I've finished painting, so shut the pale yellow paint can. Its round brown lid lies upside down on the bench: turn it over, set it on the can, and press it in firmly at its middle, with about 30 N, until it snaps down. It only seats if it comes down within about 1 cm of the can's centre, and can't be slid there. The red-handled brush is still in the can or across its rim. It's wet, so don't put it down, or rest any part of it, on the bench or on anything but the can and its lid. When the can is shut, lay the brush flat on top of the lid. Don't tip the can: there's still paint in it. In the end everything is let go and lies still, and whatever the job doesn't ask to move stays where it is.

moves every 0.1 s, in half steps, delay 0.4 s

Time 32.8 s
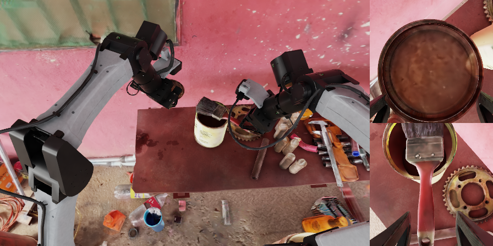C557 R544633340462588527557500582050 L483630361520593532582503442095

R493520489496500499493
R491518490496500499486
R491518490496500499486
R491518490496500499486
R494514491498500499486
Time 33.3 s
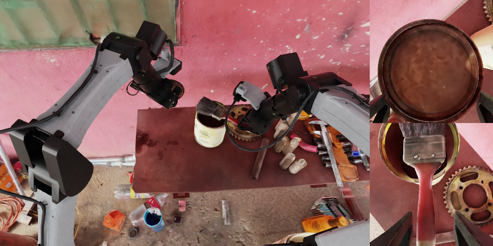C557 R543635341462589527558500582045 L483630361520593532582503442095

R497508495498500499486
R499502498499500498488
R499502498499500498493
R499502498499500498493
R499502498499498498493
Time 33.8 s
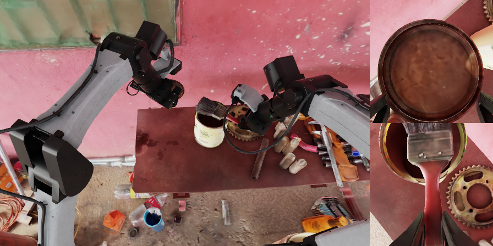C557 R542637340462589525558501582021 L483630361520593532582503442095

hold
hold
hold
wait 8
R501488502
R501474502
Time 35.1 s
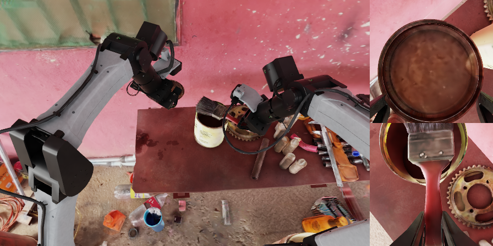C557 R542637340462589525558501582020 L483631361520593532582502442095

R499454504
R499436511507502502490
R509426520511504503490
R517422527514504507490
R544434534514506507490 L516498498
R570448538512508505490 L533500493
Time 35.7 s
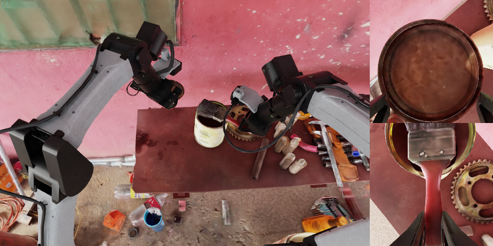C557 R543636337464591520557504582020 L483631361520593532582502442095

R569456536512508505490 L540502494
R569460534512504507490 L547502496
R564462531513502509490 L544506501
R564462531513504509490 L540514502
R553464528515502509490 L535530501495498503500
